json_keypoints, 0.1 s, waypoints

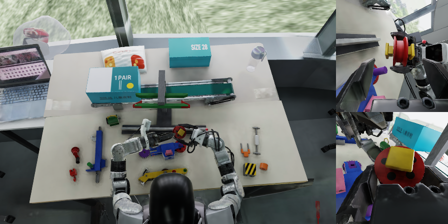R 346 -30 111, 39 91 -9, 90 -36 26, 54. L 331 6 129, 32 -92 -22, -37 -34 87, 67. Camera -30 8 1063, 45 0 -90, -3 -100 -2
{"right": {"points": [298.9, -139.8, 122.4, 313.0, -16.8, 101.8, 379.0, -43.2, 120.7]}, "left": {"points": [291.6, 116.0, 155.5, 314.6, -9.0, 167.1, 346.5, 20.2, 91.5]}}

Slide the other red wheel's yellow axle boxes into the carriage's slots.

{"right": {"points": [298.8, -129.7, 121.3, 325.8, -12.5, 106.6, 355.9, -23.0, 115.6]}, "left": {"points": [291.7, 113.7, 154.8, 313.3, -11.5, 166.3, 345.5, 17.2, 91.0]}}
